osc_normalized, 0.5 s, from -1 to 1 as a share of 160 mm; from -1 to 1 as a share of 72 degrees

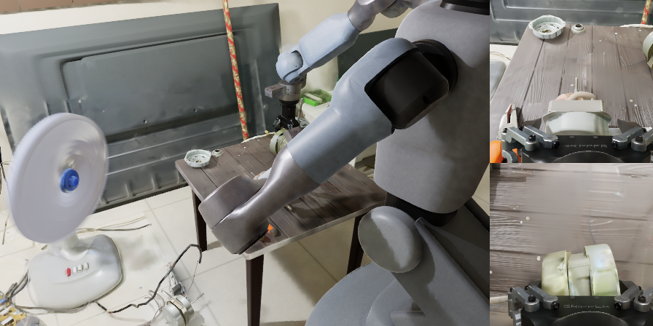R 571 -191 455, -6 5 -100, 99 -15 -7, 93. L 438 30 480, 69 -11 -71, -15 -99 1, 103. Camera -285 779 1196, 63 -57 -53, -67 -74 0

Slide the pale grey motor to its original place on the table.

[0.008, -0.001, 0.059, 0.001, -0.001, -0.003, -1.00, 0.053, -0.005, -0.055, 0.004, -0.004, 0.001, -0.04]
